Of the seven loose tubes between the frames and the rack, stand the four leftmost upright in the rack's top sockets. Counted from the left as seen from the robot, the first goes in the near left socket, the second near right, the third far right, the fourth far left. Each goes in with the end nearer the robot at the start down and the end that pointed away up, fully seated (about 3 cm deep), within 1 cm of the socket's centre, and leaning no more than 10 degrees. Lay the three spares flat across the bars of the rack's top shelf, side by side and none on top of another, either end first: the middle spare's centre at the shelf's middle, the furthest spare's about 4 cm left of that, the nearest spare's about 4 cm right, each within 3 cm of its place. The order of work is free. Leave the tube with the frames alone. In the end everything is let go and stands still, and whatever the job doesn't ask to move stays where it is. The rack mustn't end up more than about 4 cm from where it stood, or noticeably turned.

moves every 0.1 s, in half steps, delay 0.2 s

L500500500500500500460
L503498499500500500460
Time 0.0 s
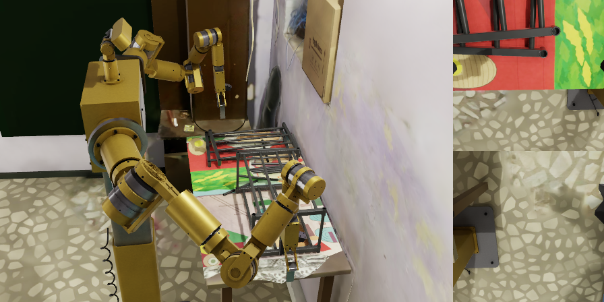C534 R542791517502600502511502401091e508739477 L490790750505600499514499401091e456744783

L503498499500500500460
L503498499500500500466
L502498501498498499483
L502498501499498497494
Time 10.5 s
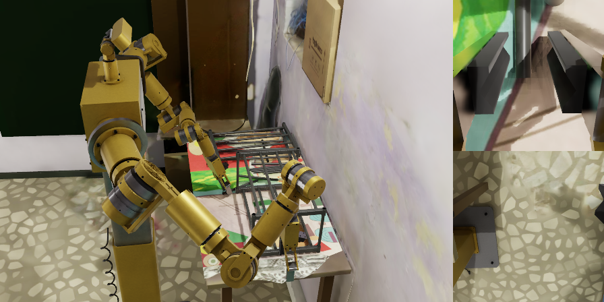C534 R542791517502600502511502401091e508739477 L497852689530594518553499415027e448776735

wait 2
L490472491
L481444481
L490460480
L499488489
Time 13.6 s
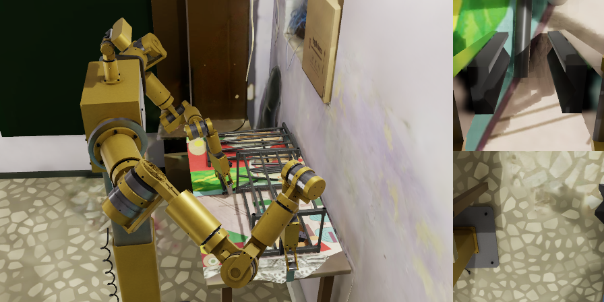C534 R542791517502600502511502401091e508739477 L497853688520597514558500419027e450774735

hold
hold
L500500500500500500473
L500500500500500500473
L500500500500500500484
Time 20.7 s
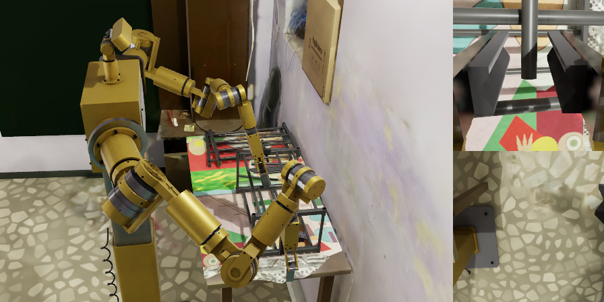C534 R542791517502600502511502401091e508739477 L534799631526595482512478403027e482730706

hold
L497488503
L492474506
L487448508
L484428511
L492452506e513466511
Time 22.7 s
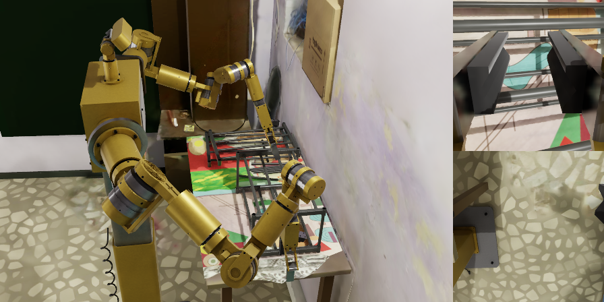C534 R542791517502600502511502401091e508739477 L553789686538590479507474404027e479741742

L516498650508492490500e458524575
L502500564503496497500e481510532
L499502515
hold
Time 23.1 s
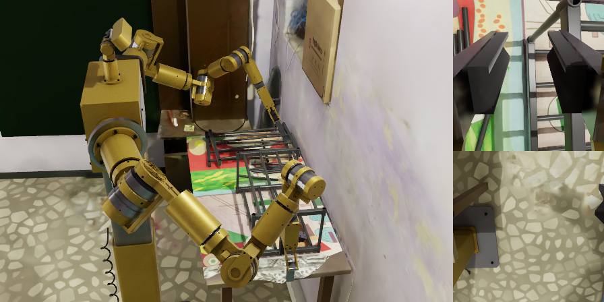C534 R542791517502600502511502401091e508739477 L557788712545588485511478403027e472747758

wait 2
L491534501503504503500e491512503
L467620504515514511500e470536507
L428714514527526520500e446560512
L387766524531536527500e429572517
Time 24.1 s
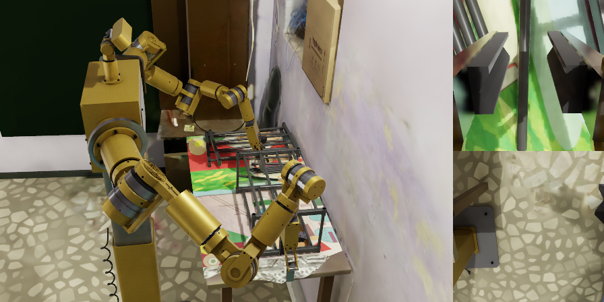C534 R542791517502600502511502401091e508739477 L532844716524597496484500401027e458760761

hold
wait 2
L506512496e503502492
L516536489e504506480
L516542489500502500500e505508478
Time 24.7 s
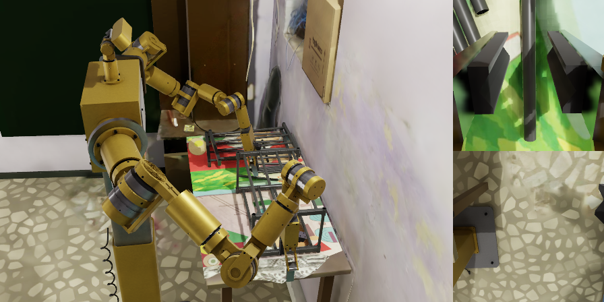C534 R542791517502600502511502401091e508739477 L532847716524597496483500401027e456762761

L505524491e502504488
L499506497
hold
hold
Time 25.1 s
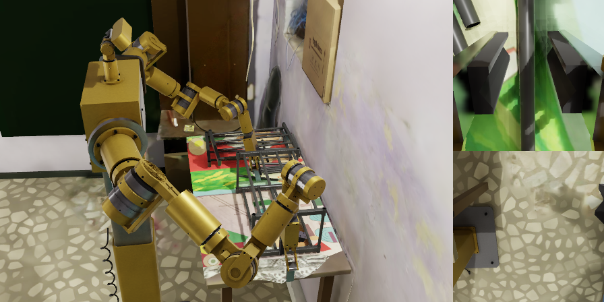C534 R542791517502600502511502401091e508739477 L534852715524597495483500402027e457763759

hold
L500502500
L500504500
hold
L500504500
hold
L499504502
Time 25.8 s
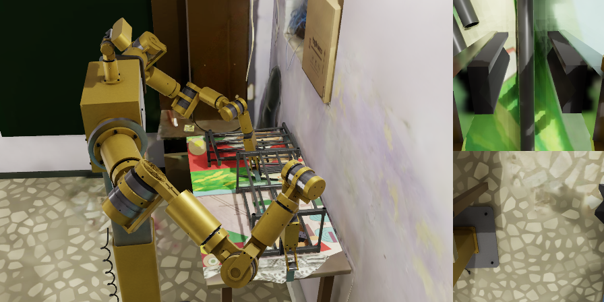C534 R542791517502600502511502401091e508739477 L534853715524597495483499402027e457763759

L500504500
L500504500
L498504499
L498504499
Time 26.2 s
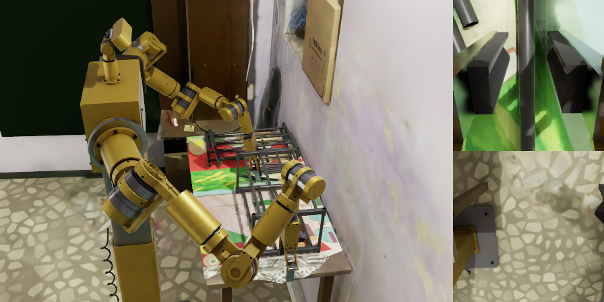C534 R542791517502600502511502401091e508739477 L534853715524597495483499401027e456763759

L500504500
L500504500
L500500500
hold
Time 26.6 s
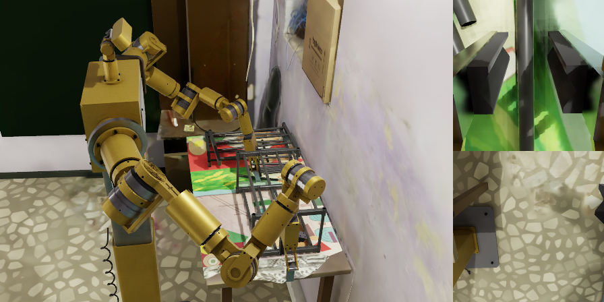C534 R542791517502600502511502401091e508739477 L534854715524597495483499401028e456763759

L500500500
L498498499
L498496499
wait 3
L501496503500498500473
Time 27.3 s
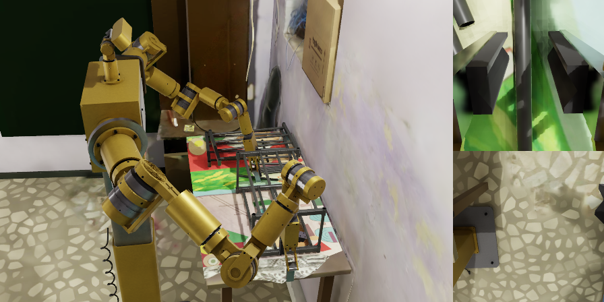C534 R542791517502600502511502401091e508739477 L534853714524597495483499402028e456763759

L501492504500498500473
L501494503500500500484
L502498501500500500490
L500490500500500500490
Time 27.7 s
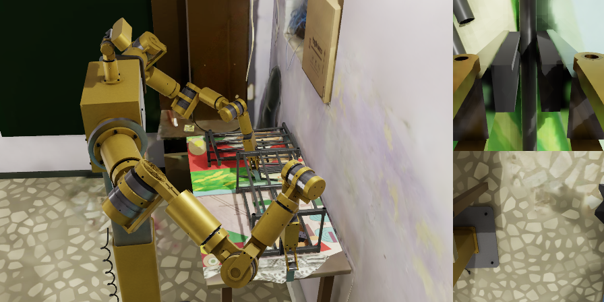C534 R542791517502600502511502401091e508739477 L534853714524597495483500402011e457763759

L500482500500500500490
L502458501
L502438501
L504416495494498498490
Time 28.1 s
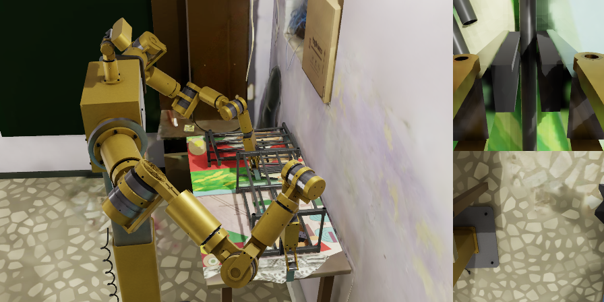C534 R542791517502600502511502401091e508739477 L533847714523597496483500402011e458761760

L504404493491496497490
L505398491491494497490
L503400491491496497490
L504400482491496497490
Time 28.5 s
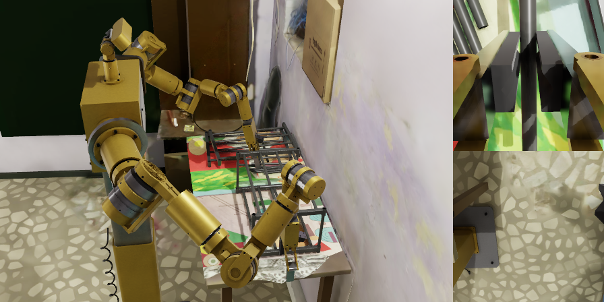C534 R542791517502600502511502401091e508739477 L532831713524597492486495401011e461757762

L505402478490496499490
L511400468488496498490
L514400465489496496490
L516404459489496496490
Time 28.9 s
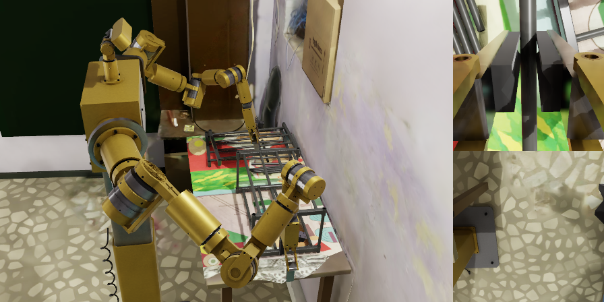C534 R542791517502600502511502401091e508739477 L533811710525596486489488401011e466751762

L518408458491496497490
L520410452491496497490
L523410449491496497490
L515446467494498498490
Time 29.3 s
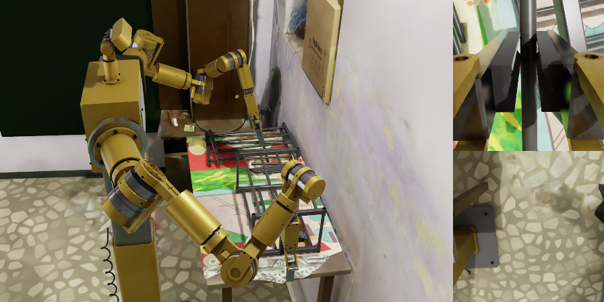C534 R542791517502600502511502401091e508739477 L536790700527594479493480402011e473744758

L508480488
hold
hold
L506506475496498501490e504502487
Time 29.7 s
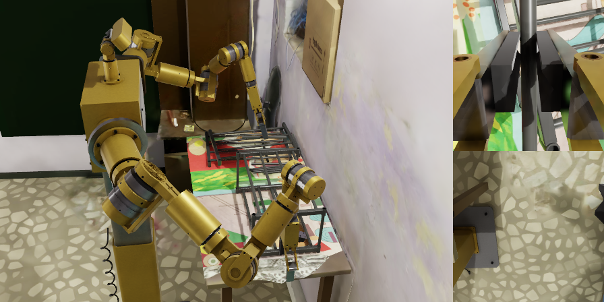C534 R542791517502600502511502401091e508739477 L537785697528593478493479403011e477740753

L524522413491492503490e514504450
L539538342483486507490e524502407
L540546296481482506490e524500375
L533546292484482503490e516496368
L521538322489488501490e507492382
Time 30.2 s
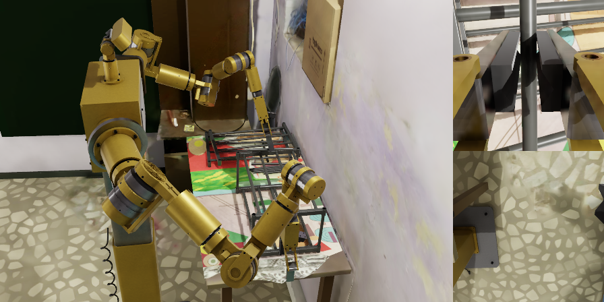C534 R542791517502600502511502401091e508739477 L545792669527591470506467406011e480741740

L509524383494494500490e501492420
L500508449e501496466
L499502489
hold
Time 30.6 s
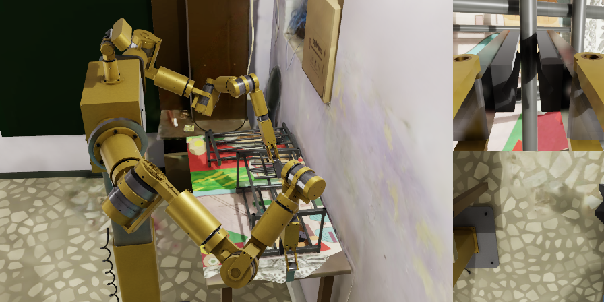C534 R542791517502600502511502401091e508739477 L548797643529590466511462408011e481740723

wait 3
L499502502
L499504502
L501506503
L499506502
L499506502
L501506503
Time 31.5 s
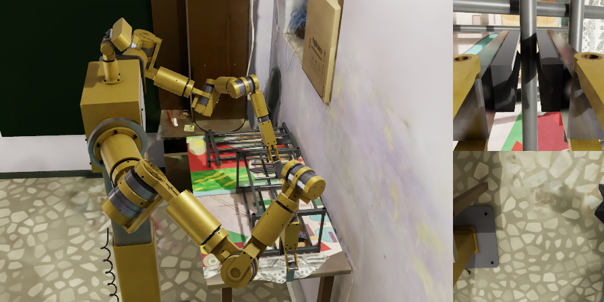C534 R542791517502600502511502401091e508739477 L548798644529590466512462408011e481740723

L501506503
L499504502
L499504502
L501506503
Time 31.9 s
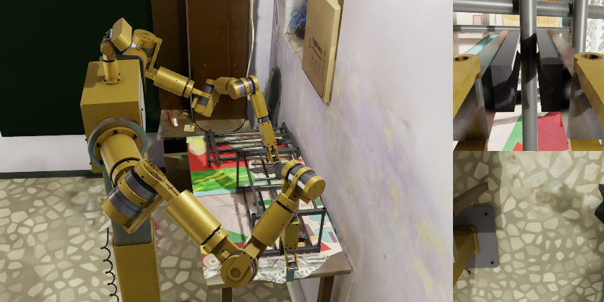C534 R542791517502600502511502401091e508739477 L548799644529590466512462408011e481741723

L501506503
L499506502
L499506502
hold
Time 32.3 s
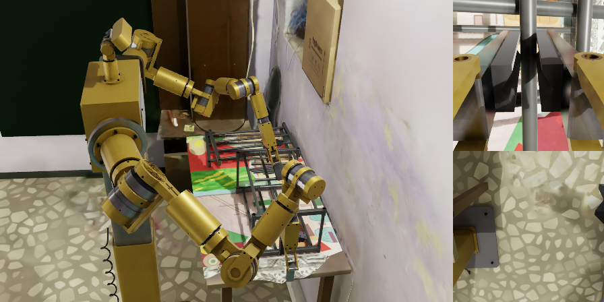C534 R542791517502600502511502401091e508739477 L549800644529589466512462408011e481741723

L500500500
hold
hold
hold
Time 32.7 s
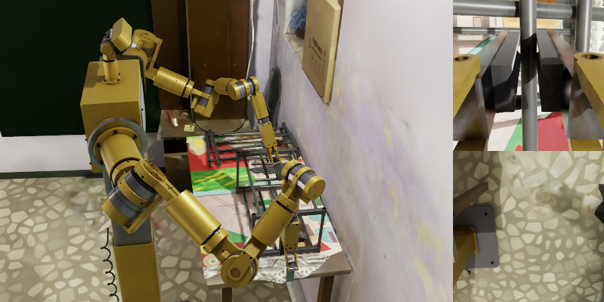C534 R542791517502600502511502401091e508739477 L549800644529589466511461408011e481742723

hold
L499502502500500500518
L500500500500500500519
L500500500500500500516
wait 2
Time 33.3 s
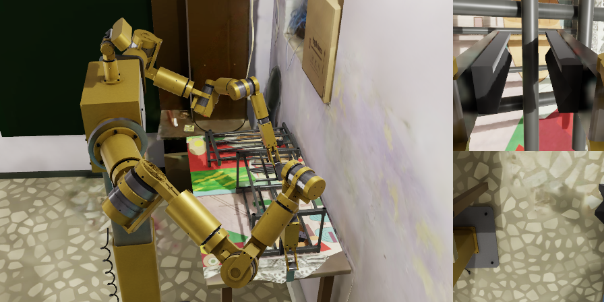C534 R542791517502600502511502401091e508739477 L549800644529589466511461408027e481742724

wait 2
L494486504
L491472508
L486450516
L481432525
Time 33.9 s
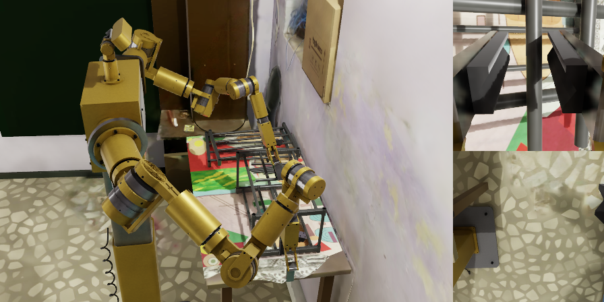C534 R542791517502600502511502401091e508739477 L548798646529590467511462408027e481741724

L491454516
L501484503
hold
hold
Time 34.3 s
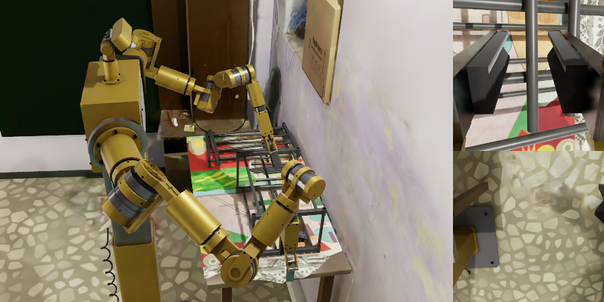C534 R542791517502600502511502401091e508739477 L545789649529590467511462408027e483738728

L561502556503490492500e503492530
L691500700508466477500e505476594
L655500674506470481500e504480577
L658484735512466477500e495474591
L614484670510478482500e496480564
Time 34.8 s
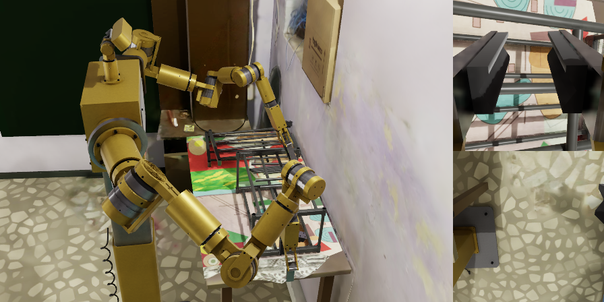C534 R542791517502600502511502401091e508739477 L570789674543587475522463410027e483735738

L586484672508478488500e494482557
L546488585505490491500e494492530
L515498545503492497500
hold
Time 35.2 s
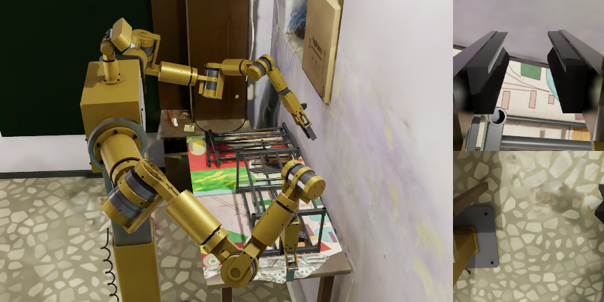C534 R542791517502600502511502401091e508739477 L589786706555583487531466411027e482732748

hold
hold
L500538513503502503500e496512499
L495630547517504506500e483546494
L475728589534508511500e465582491
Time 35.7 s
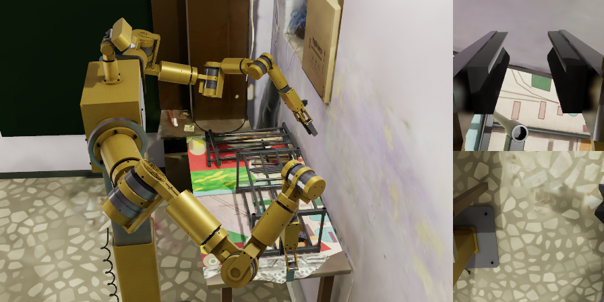C534 R542791517502600502511502401091e508739477 L590792708555583489529468410027e480737749

L442782611543516516500e451598488
L421758606541518518500e447592489
L429676575527514513500e458564493
L463576530511506506500e480528498
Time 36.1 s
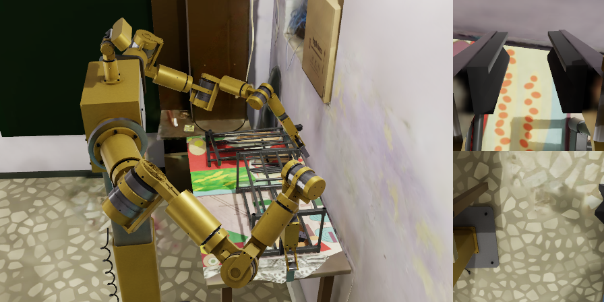C534 R542791517502600502511502401091e508739477 L580841729547588507520497402027e474748748

L487520506
hold
hold
hold
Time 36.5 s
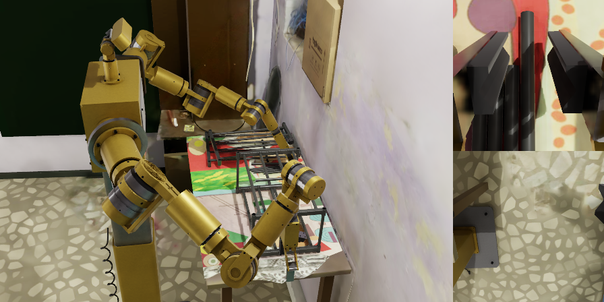C534 R542791517502600502511502401091e508739477 L577847731546588509519500402027e471753746

L504508499e506498489
L513526498499502502500e509496472
L519536500e514496458
L517526499e509498465
L507510498e502500486
hold
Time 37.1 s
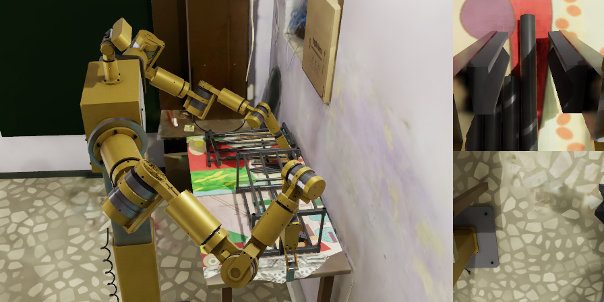C534 R542791517502600502511502401091e508739477 L580852731546589508518500402027e472753742

hold
hold
hold
L500500500501500498473
L502500501501500498473
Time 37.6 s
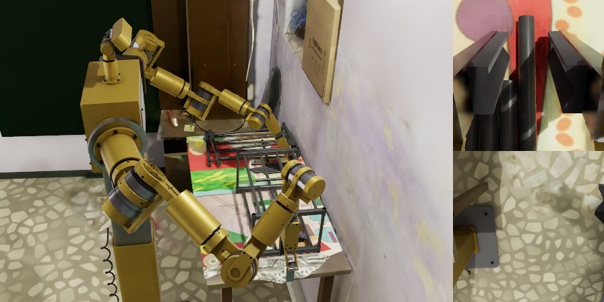C534 R542791517502600502511502401091e508739477 L580852731546589508518500402027e473753740

L500502500500500500484
L499500502500500500491
L500500500500500500491
L499500502500500500491
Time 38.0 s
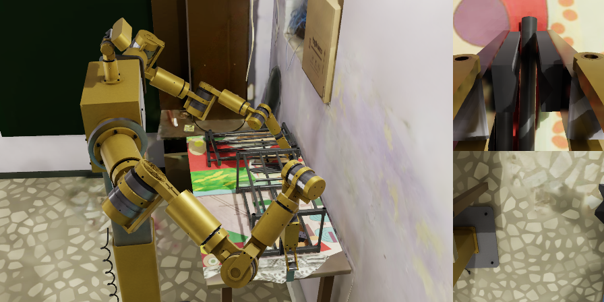C534 R542791517502600502511502401091e508739477 L581852731546588508518499402010e473753741

hold
hold
L501490504
L501480511
L501456511
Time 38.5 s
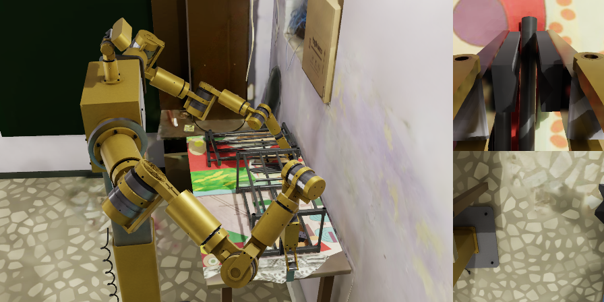C534 R542791517502600502511502401091e508739477 L580851731546588508517500401010e473752742

L503436505
L497418495500496500491
L487408487502494501491
L481406475500496500491
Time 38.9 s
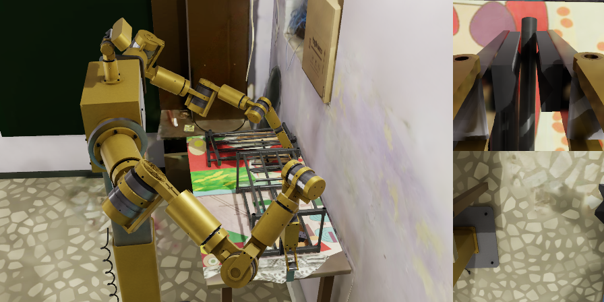C534 R542791517502600502511502401091e508739477 L579841731545589509519500402010e473750747

L475410468499496502491
L470412463
L471410453499498502491
L471416455499496504491
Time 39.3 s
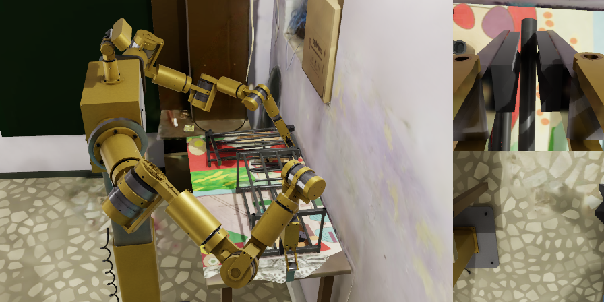C534 R542791517502600502511502401091e508739477 L573822725543590511522501402010e475746749

L473414453
L473418447500496500491
L473422441499496502491
L476426431499498502491
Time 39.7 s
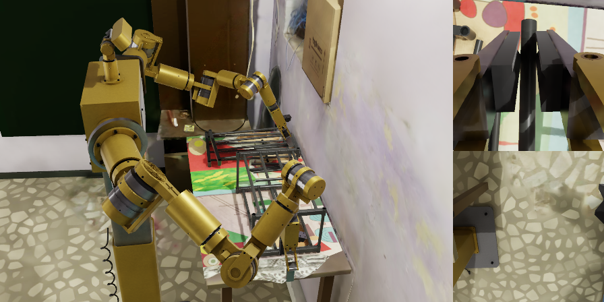C534 R542791517502600502511502401091e508739477 L566806718540591513527502404010e479740746

L478430427499496502491
L475434422
L477434423499498502491
L488460454
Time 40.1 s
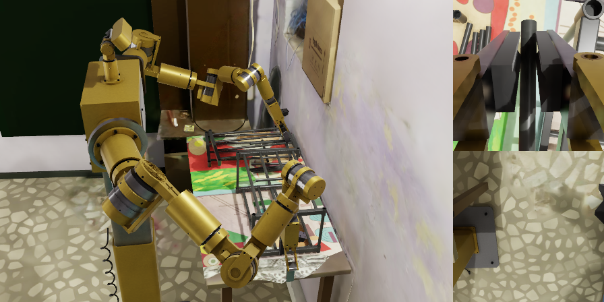C534 R542791517502600502511502401091e508739477 L560792704537592515530503405010e484733736

L500484481
hold
hold
L506506475497504497491e497510489
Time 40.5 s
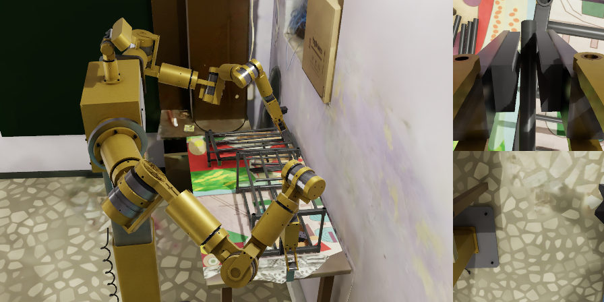C534 R542791517502600502511502401091e508739477 L558787697537592514530503405010e485731728

L521524410488512492491e487536462
L527544342477520486491e476560433
L517554310471524486491e463574420
L503550326474520489491e457568425
L493536382483512494491e468546445
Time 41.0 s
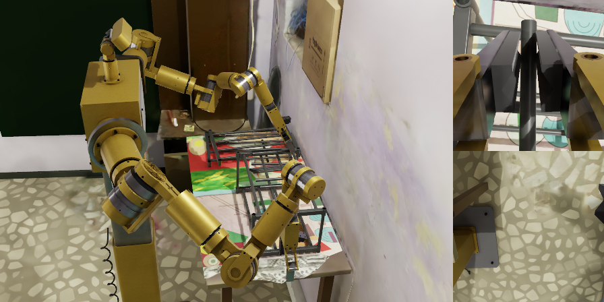C534 R542791517502600502511502401091e508739477 L565793671547588497518487403010e482738721

L489518450494506500491e484520478
L494506487
hold
hold
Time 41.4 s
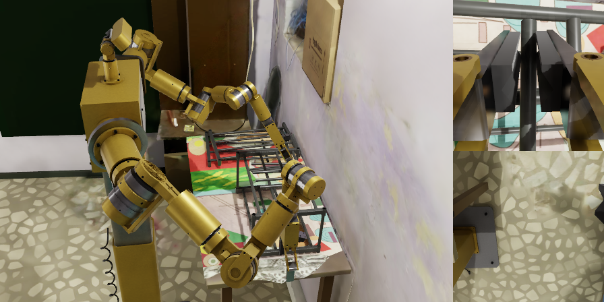C534 R542791517502600502511502401091e508739477 L564797656548587487512479403010e477745712

hold
L500502500
L499504502
L501504503
L501506503
L501506503
L499506502e506494515
